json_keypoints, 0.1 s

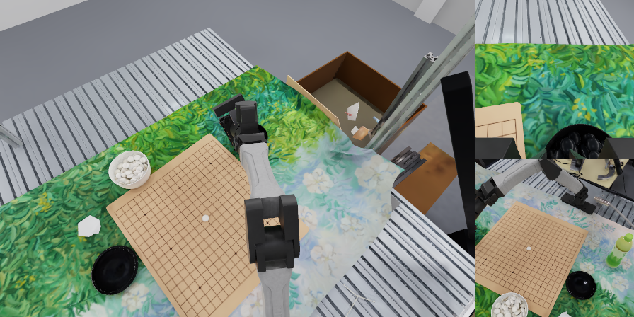R 553 -308 78, 77 -22 -60, -15 -98 17, 27. Camera 150 -2 805, 39 -30 -87, -61 -79 0
{"arm": {"points": [461.2, -281.9, 150.1, 556.7, -285.1, 73.8, 549.8, -331.1, 81.6]}}

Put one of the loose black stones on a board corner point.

{"arm": {"points": [465.4, -286.5, 152.5, 562.0, -289.5, 77.3, 555.0, -336.8, 85.9]}}
